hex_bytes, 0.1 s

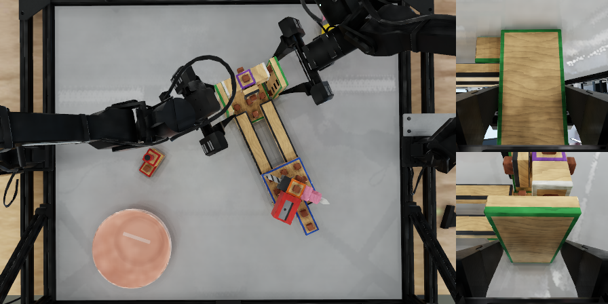R 105 648 169, -74 58 -34, -42 0 91, 63. L -11 649 114, 74 57 35, -42 -1 91, 63. Camera 716, -1 100 1, 100 1 0

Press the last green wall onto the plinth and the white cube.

8067FF80D800800800B67800800800800800800B81
